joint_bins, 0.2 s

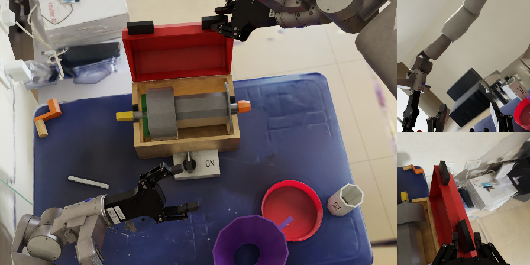R joints 87 33 -92 -55 51 12 46, 655 -97 260, 40 67 -62, 91 -35 22, 26. L joints -3 26 21 -90 -13 -53 -51, 345 11 233, 9 -96 26, -69 -25 -68, 69. Camera 153 12 988, 36 -5 -93, -14 -99 0

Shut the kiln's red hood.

127 148 126 94 118 115 117 82 128 128 128 128 128 128 128 255
